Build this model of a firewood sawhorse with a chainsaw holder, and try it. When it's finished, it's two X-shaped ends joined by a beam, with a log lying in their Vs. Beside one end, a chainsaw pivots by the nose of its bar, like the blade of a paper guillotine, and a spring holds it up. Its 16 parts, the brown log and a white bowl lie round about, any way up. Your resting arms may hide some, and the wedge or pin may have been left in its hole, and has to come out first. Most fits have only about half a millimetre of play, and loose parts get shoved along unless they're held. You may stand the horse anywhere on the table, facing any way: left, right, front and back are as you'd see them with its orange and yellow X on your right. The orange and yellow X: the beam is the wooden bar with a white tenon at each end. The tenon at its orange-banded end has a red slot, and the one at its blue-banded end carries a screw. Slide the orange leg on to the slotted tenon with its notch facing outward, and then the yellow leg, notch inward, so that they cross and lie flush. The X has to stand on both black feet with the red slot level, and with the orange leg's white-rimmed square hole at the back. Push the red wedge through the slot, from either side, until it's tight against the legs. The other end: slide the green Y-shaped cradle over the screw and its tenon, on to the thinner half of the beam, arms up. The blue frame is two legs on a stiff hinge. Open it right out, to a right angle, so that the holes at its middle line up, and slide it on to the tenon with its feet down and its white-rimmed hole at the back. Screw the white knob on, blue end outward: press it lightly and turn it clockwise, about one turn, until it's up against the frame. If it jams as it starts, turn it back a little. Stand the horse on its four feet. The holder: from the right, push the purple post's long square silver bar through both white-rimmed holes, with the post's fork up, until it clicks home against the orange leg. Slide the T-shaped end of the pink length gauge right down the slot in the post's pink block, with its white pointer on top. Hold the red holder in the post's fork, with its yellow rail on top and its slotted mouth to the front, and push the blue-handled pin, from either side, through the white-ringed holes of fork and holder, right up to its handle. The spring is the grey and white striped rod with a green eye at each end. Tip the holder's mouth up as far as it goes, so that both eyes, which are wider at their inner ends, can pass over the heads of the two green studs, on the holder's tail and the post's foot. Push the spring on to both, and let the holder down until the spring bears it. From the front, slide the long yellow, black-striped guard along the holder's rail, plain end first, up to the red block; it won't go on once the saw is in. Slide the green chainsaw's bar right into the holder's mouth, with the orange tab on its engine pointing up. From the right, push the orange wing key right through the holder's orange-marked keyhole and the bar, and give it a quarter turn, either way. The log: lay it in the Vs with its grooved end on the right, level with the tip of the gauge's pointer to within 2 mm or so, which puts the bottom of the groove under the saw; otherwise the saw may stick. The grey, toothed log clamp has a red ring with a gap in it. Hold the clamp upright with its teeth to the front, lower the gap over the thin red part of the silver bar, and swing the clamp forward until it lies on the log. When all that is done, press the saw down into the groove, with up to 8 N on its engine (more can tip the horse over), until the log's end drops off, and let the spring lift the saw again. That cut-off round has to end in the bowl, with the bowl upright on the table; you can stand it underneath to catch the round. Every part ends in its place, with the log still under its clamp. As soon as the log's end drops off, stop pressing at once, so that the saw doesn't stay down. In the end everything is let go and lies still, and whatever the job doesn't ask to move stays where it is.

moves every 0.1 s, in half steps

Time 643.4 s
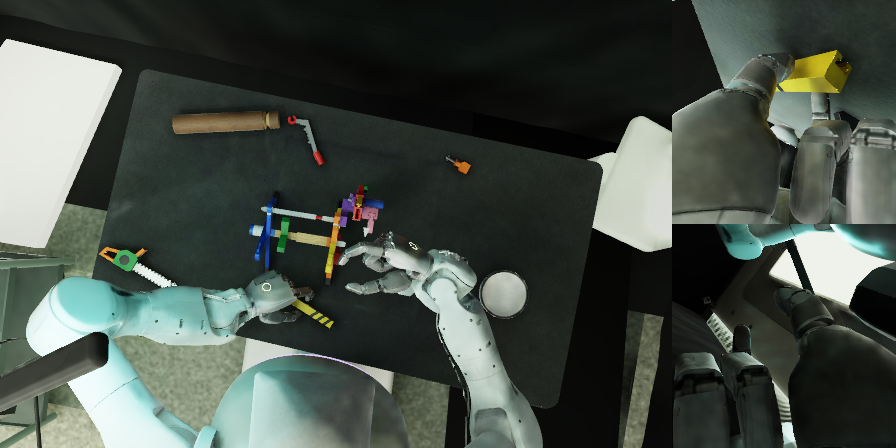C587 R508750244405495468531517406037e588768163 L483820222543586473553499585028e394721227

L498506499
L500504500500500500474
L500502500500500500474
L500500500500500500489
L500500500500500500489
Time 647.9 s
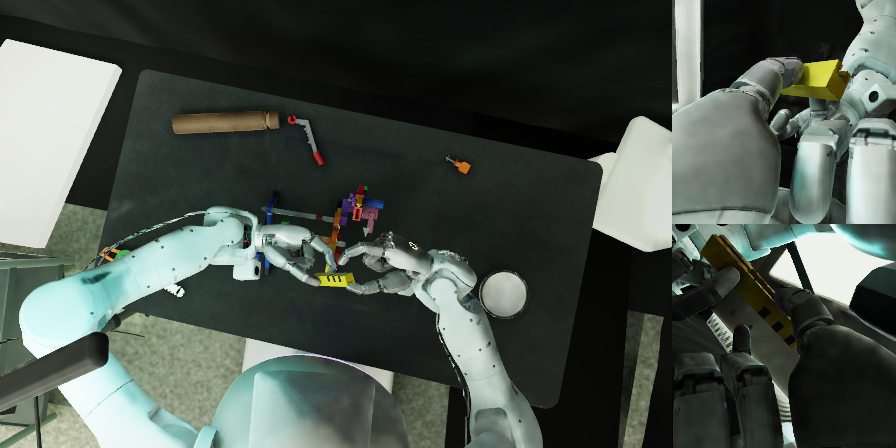C587 R508750244405495468531517406037e588768163 L498753241559476423571560536014e393714227

hold
hold
hold
R478478492499502502491
R453454485499502502491
R470470489500500503467
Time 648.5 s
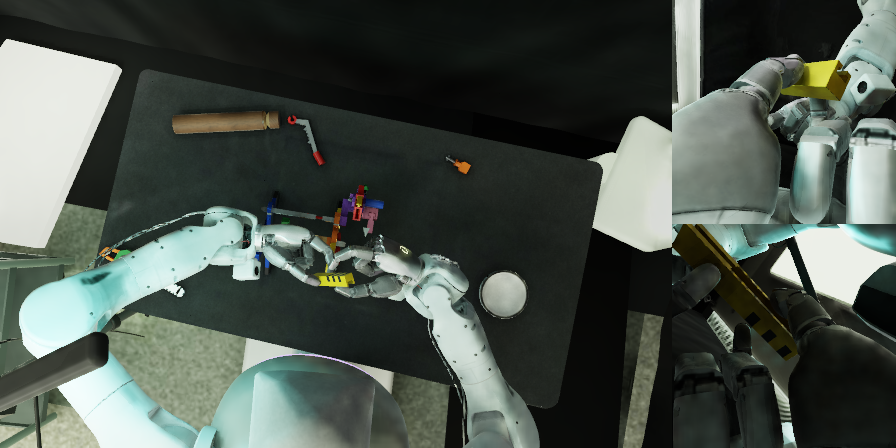C587 R503744242405494469530516406024e587769163 L498753241559476423571560536014e393715227

R494494498502500501471
R500500503500500500487
R502500501500500500487
R502500501500500500487
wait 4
L501500498498500499520
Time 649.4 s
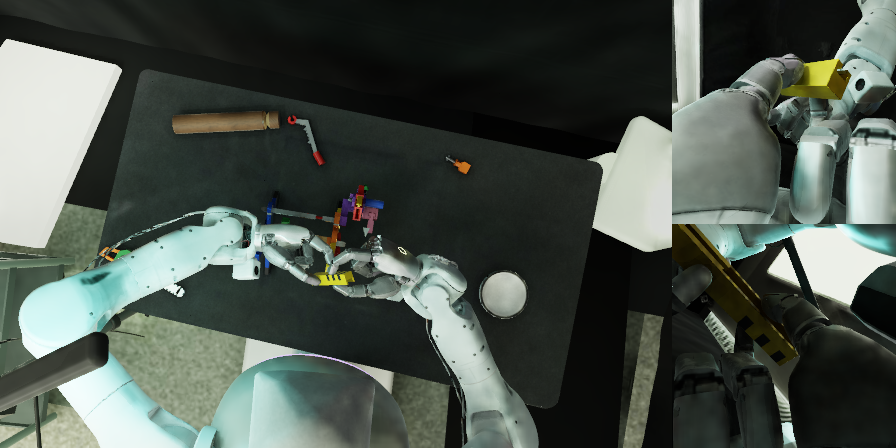C587 R502744242405494468530517406016e587769163 L498754241559476423571560536015e393715227

L500500500498500499520
L500498500500502500512
hold
hold
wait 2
L495504509
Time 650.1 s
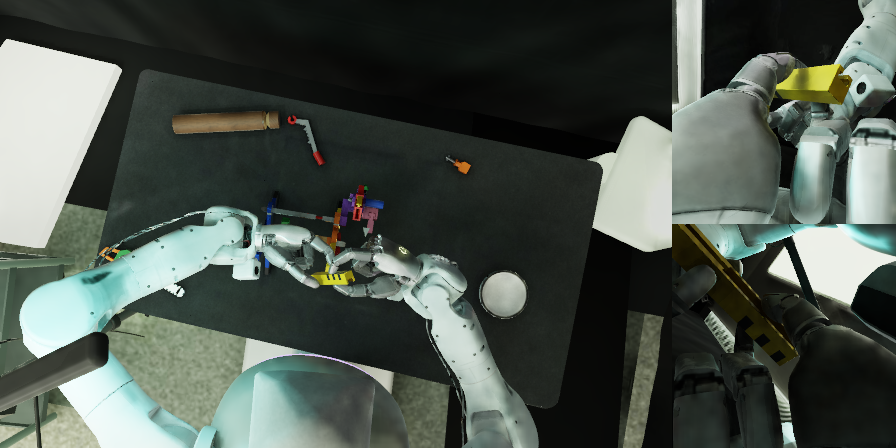C587 R503744242405494469530517406016e587769163 L498753241558475423572560535027e393715227

L487508516
L485508516
L485506516
L485506516e493516492
L485506516e493518492
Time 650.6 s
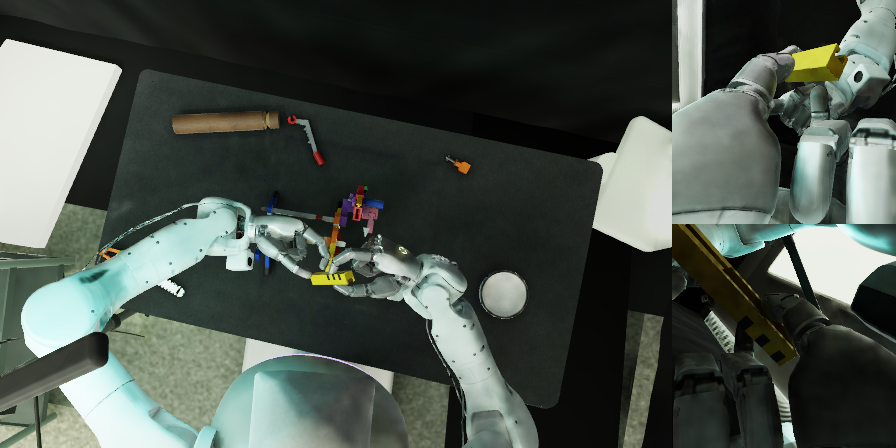C587 R503744242405494469530517406016e587769163 L494755246558476423572560535027e392716227

L483490515500498500531
L486470514500498500531
L492438509500500500513
L497412503
L499446502
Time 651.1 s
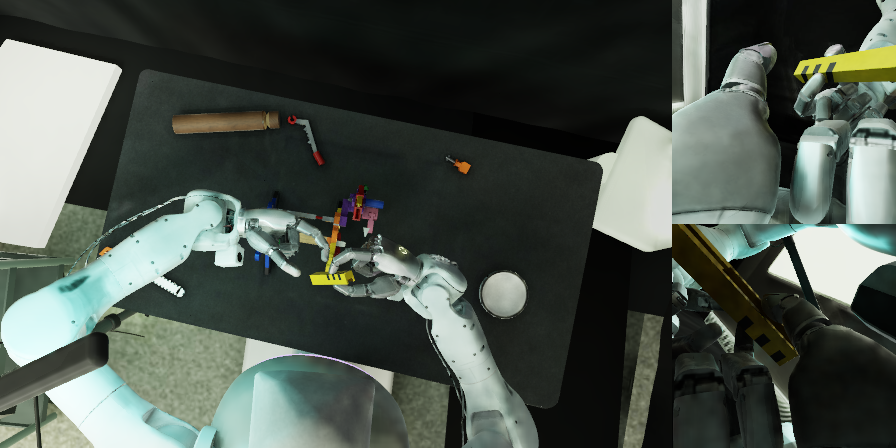C587 R503744242405494469530517406016e586769163 L491742248559476423572560535057e388712224

L499490502
hold
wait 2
R502508507508512499490
R503514515520524498490
R505514517522526498490
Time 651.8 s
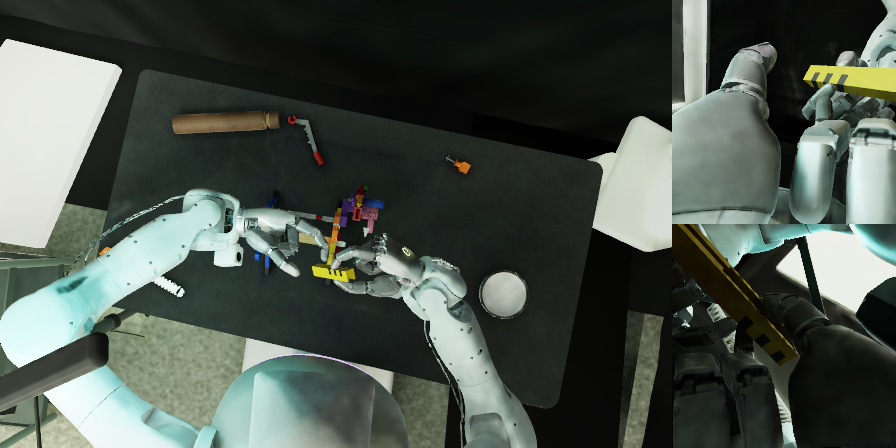C587 R503746245402498480519525405016e586770161 L491741248559476423572560536057e388711224

R506514518522524498490
R506514518521524496490
R506512518519524495490e484512485
R506512518516522493490e486510489
R505510519515520491490
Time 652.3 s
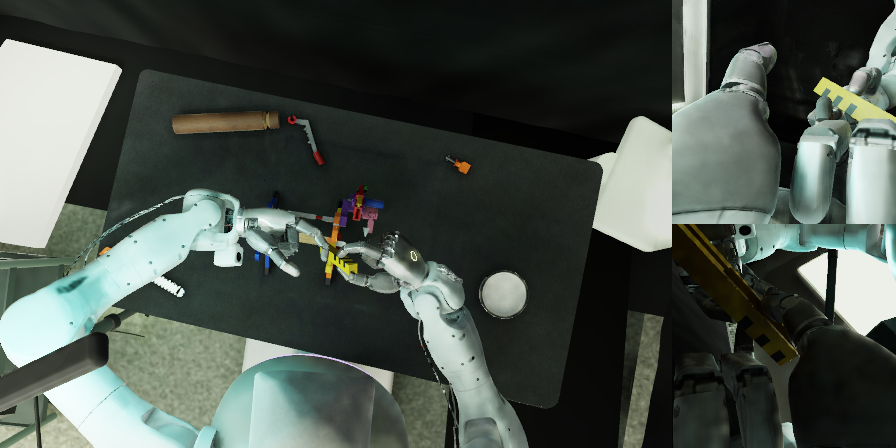C587 R506749251400505503500542409016e583772158 L491741248559476423572560536057e388711224

R507508521514520488490
R508508522513520487490
R509508520510518485490
R509506520507516485490
R506502512505510491490
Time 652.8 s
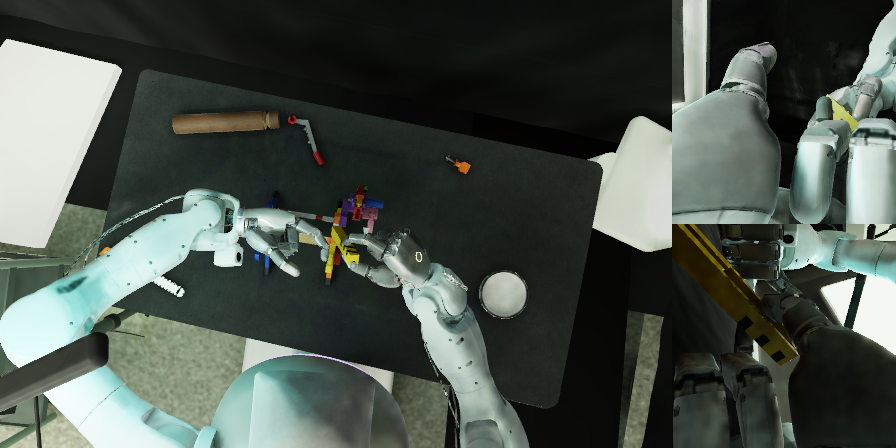C587 R508751256403516520491551415016e584772157 L491741248559476423572560536057e388711224

R504500511503508490490
R506502515503510487490
R506502512503508490490
R506502512503508490490e518488507
R506502512502508488490e519486508
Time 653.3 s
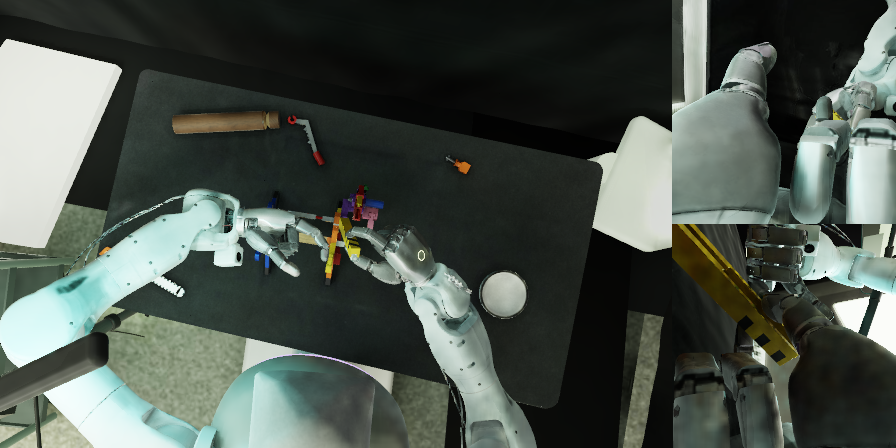C587 R510752260407524528489554417016e586770158 L491741248559476423572560536057e388711224

R504502511500508490490
R502500510502506491490
R504500508502504491490
R502502507501504493490
R502502507501506493490
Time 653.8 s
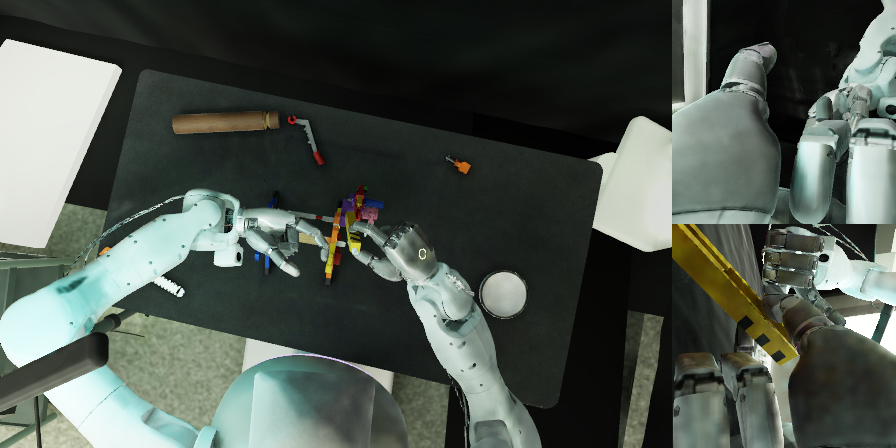C587 R511752263412532535488556418016e588769159 L491741248559476423572560536057e388711224

R502502507501506493490
R502500507501504493490
R502500504499502494490
R500502503
R502502504501502496490
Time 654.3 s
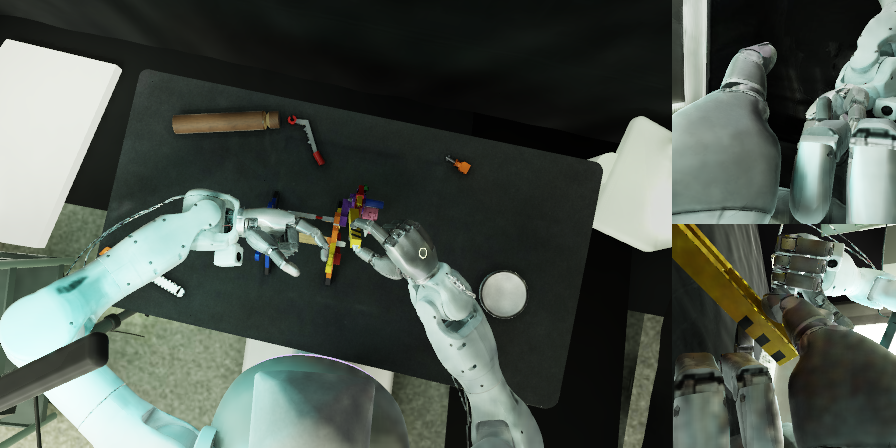C587 R512752265415536537488557419016e589768160 L491741248559476423572560536057e388711224

R502502504502504494490
R501500506502504494490
R502500507501504493490
R502502507501504493490
R501502506499504494490
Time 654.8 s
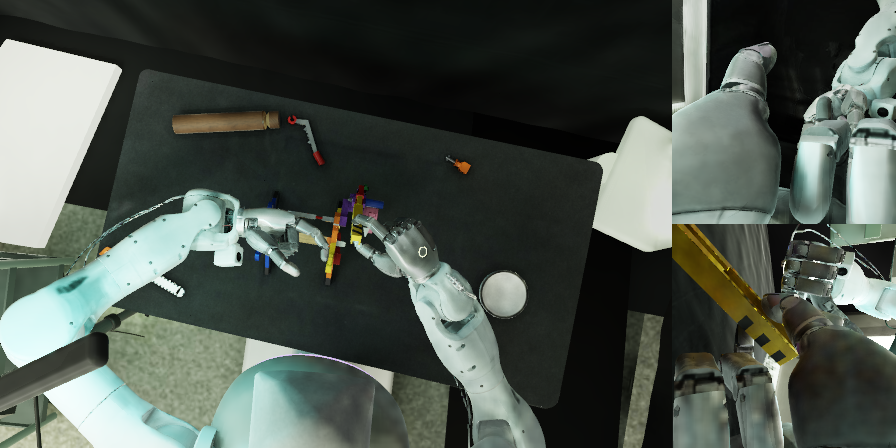C587 R513752266418541541488558420016e589768161 L491741248559476423572560536057e388711224

R502500504501504496490
hold
hold
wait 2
L500470500
L500440500
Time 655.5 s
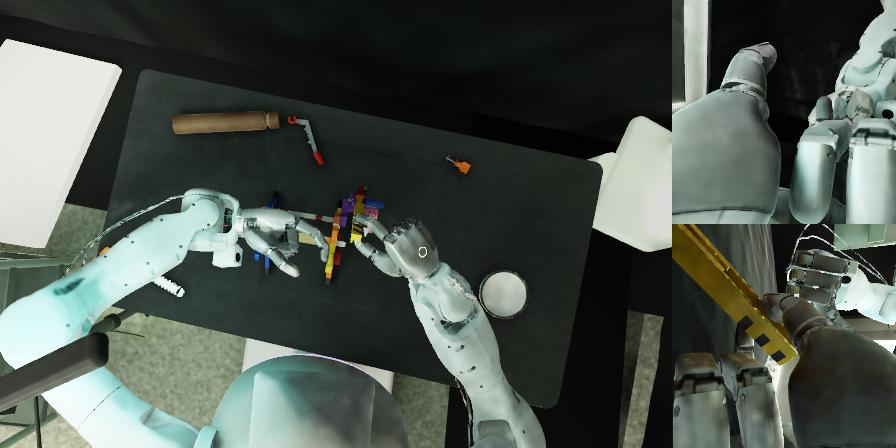C587 R513752267420542543488559420016e589768161 L491737248559475423572560535057e387710223

L500430500
L500432500
L500462500
L500492500
hold
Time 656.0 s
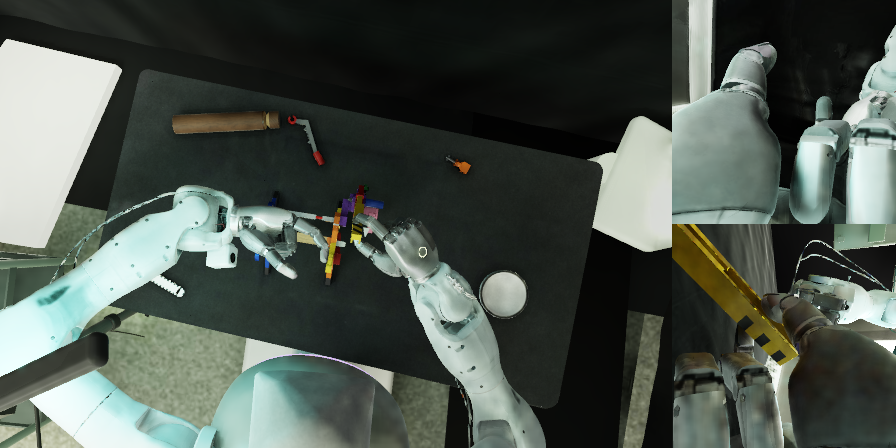C587 R513752267420542543488559420016e589768161 L491726248559476423572560536057e385705221

hold
L501506518497492503500e500496500
L500518564491470508500e500486500
L491532613487450516500e503474500
L474542635487440520500e503468500
L461542625489444520500e503470497
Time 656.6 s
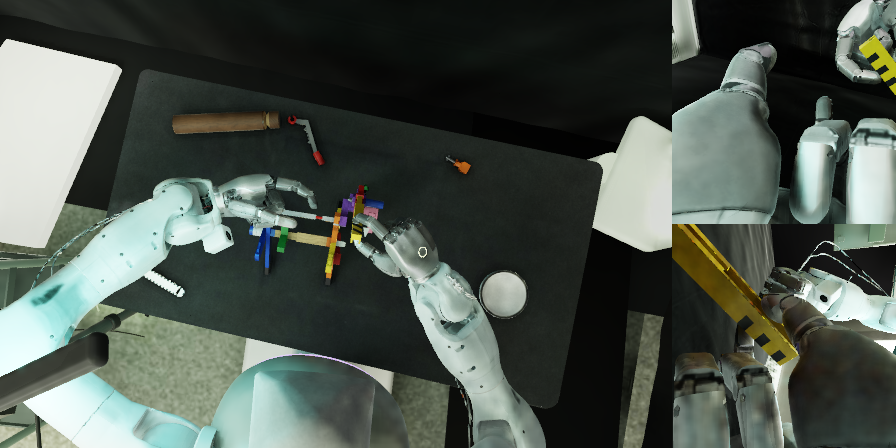C587 R513752267420542543488559420016e589768161 L488734273586478454546572552057e386700221

L468526582494464513500e501482498
L486508530499486504500e500492500
L498502506
hold
hold
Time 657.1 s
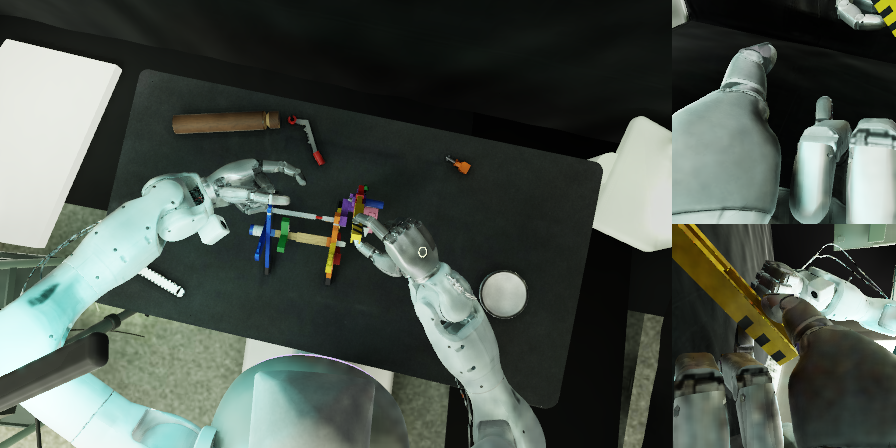C587 R513752267420542543488559420016e589768161 L485737281592481464537574556057e386698221

hold
L499508504496498502500e502498501
L496534517490490510500e506496505
L489570532479482519500e513494513
L477604541470474527500e519490518
L458632543464464538500e525488520
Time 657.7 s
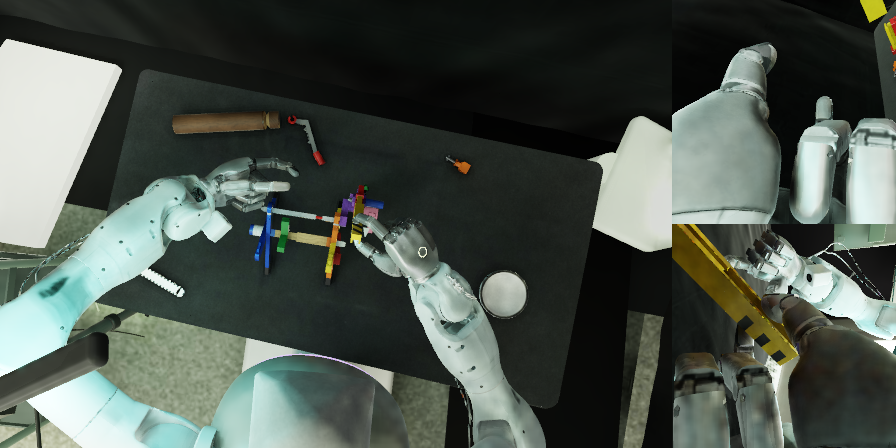C587 R513752267420542543488559420016e589768161 L480756288599493484513588545057e390696224

L432654543458458546500e528484523
L400666535455452553500e534484525
L366666520452448559500e537480524
L334650505451444564500e540480524
L308624490453440565500e541478523
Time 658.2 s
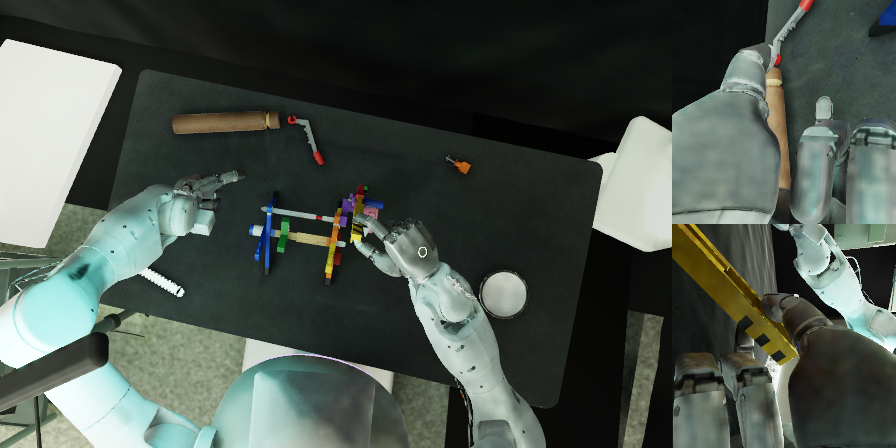C587 R513752267420542543488559420016e589768161 L443799294583549524451587492057e399691230

L291590476457438563500e543478519
L290552465463438562500e542478518
L302514459469438557500e540478514
L323484458477442551500e537480512
L353466459483448543500e532482508
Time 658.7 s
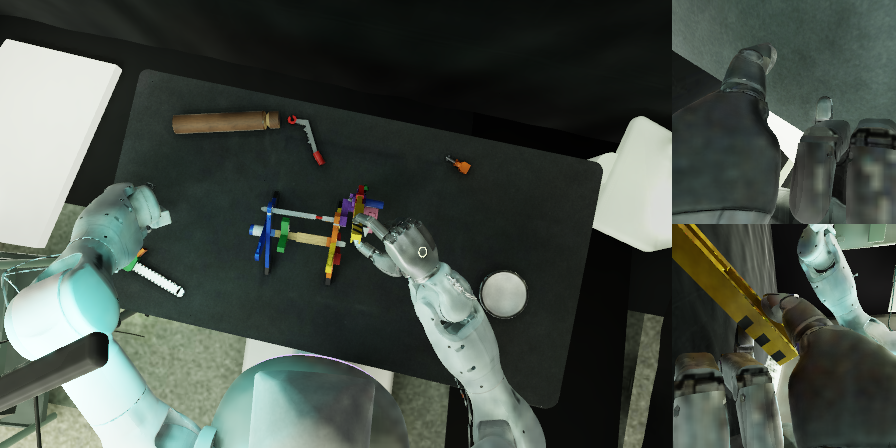C587 R513752267420542543488559420016e589768161 L389806283525590536438543435057e410686234

L387460465488456534500e526486506
L422466476494468523500e519490505
L457478486497482513500e512494502
L487492494499494504500e504498501
hold
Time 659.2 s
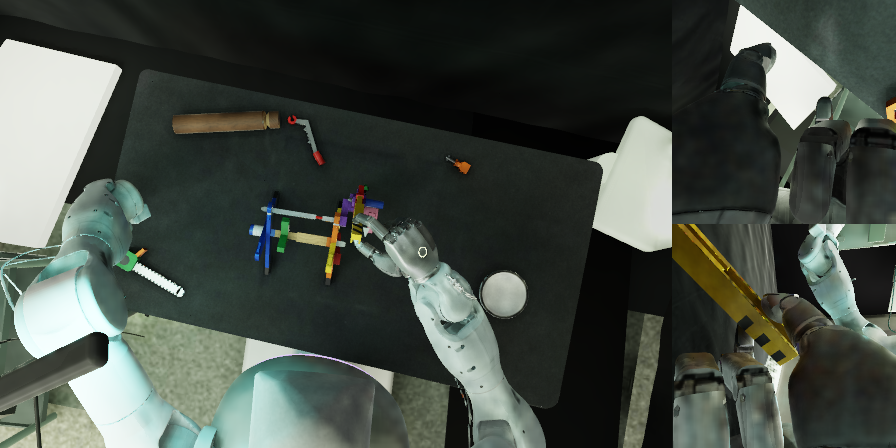C587 R513752267420542543488559420016e589768161 L375800279503594535447531421057e415685235

hold
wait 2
L515530440481498505500e526512513
L536574321446494516500e571538534
L531566299441492519500e578546534
L510524405471498510500e537524514
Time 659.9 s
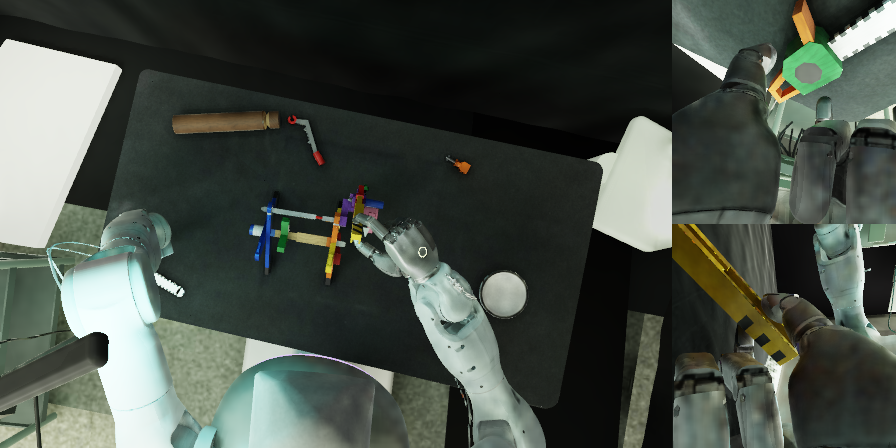C587 R513752267420542543488559420016e589768161 L380811250493600506449502414057e425690240

L501504486
hold
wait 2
L499506502
L499510502
L497512500502500501500
